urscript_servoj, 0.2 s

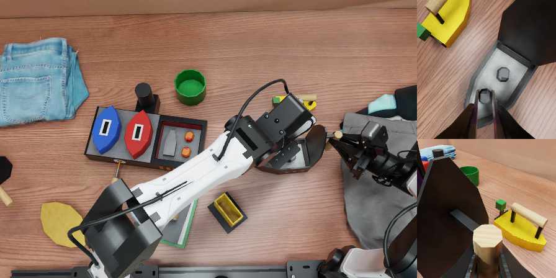R joints -37 91 38 -23 -77 -74, 295 -269 134, 64 73 -23, 75 -66 1, 17. L joints -52 110 90 -41 0 0, 288 -138 146, 30 -39 -87, -80 -60 -1, 20. Camera 25 31 893, 34 -1 -94, -3 -100 0
servoj([-0.6511, 1.5848, 0.6681, -0.3940, -1.3392, -1.2963]) # right
rq_move(208) # right
servoj([-0.9133, 1.9240, 1.5754, -0.7096, 0.0000, -0.0038]) # left
rq_move(200) # left

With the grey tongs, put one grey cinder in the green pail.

rq_move(255) # right
servoj([-0.9170, 1.8728, 1.5785, -0.7103, -0.0110, -0.0074]) # left
rq_move(218) # left
